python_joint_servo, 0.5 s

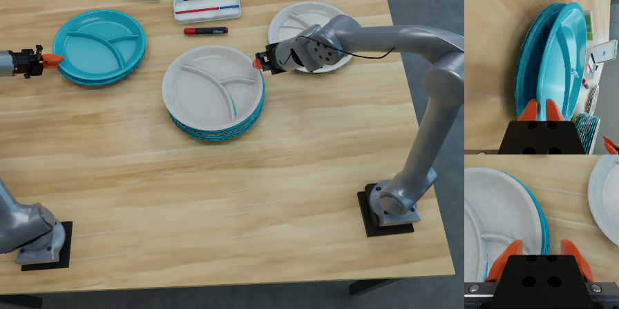R joints 38 101 -59 13 -5 23, 366 -152 141, 50 29 -82, 27 -95 -17, 43. L joints 23 133 -80 25 -54 -14, 501 402 52, 41 -70 -58, 29 -50 81, 10. Camera -260 -26 999, 41 -2 -91, -10 -99 -2
right.servo_j([0.655, 1.757, -1.031, 0.229, -0.083, 0.402])
right.gripper.move(0.043)
left.servo_j([0.407, 2.322, -1.400, 0.434, -0.938, -0.245])
left.gripper.move(0.010)

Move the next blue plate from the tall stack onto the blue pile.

right.servo_j([0.366, 1.630, -0.850, 0.196, 0.379, 0.500])
right.gripper.move(0.035)
left.servo_j([0.373, 2.237, -1.529, 0.692, -0.711, -0.227])
left.gripper.move(0.020)
